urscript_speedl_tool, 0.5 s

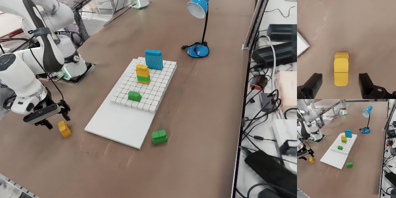R -499 647 453, -2 100 -1, -87 -2 -49, 63. Camera 722, -9 75 65, 99 12 0

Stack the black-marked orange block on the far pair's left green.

speedl(in_tool([0.000, -0.001, -0.002, 0.00, 0.00, 0.00]), a=5)
rq_move(5)
